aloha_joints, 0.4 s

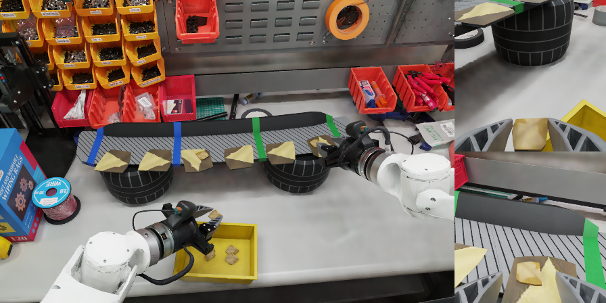R joints 11 -28 -5 -125 118 20 -53, 547 -109 191, 85 22 -48, 25 -97 0, 40. L joints 42 7 -30 -116 -72 8 -33, 435 190 114, 51 -72 -46, -82 -58 -1, 26. Camera -2 226 849, 65 -10 -76, -15 -99 0
[0.735, 0.119, -0.519, -2.022, -1.264, 0.138, -0.583, 0.31, 0.198, -0.491, -0.086, -2.183, 2.059, 0.342, -0.917, 0.48]

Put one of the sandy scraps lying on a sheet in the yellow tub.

[0.795, 0.178, -0.431, -1.972, -1.204, -0.046, -0.695, 0.18, 0.200, -0.489, -0.084, -2.183, 2.061, 0.344, -0.915, 0.49]
